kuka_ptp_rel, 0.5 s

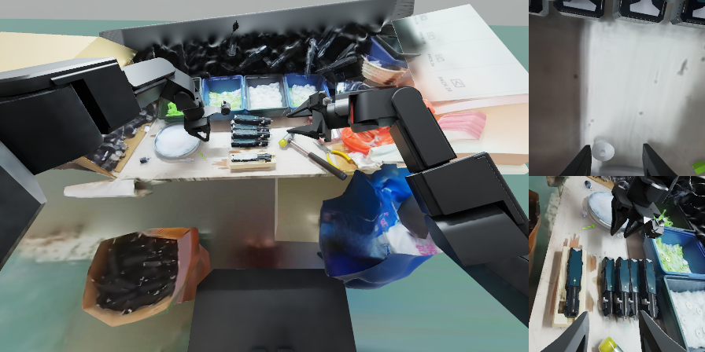R joints -34 21 24 -82 -4 69 9, 585 -43 156, 22 87 -43, 90 -2 43, 36. L joints 67 -21 -87 33 43 -60 -42, 668 219 20, 1 -8 -100, -98 -17 1, 35. Torso joints 117. Base. Camera 219 24 528, 50 0 -87, 0 -100 0

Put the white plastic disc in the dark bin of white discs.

R: GRIP(36.4)
L: PTP_REL {A1 0.24, A2 0.47, A3 -0.65, A4 -2.38, A5 -2.11, A6 -0.78, A7 2.92}
L: GRIP(36.5)
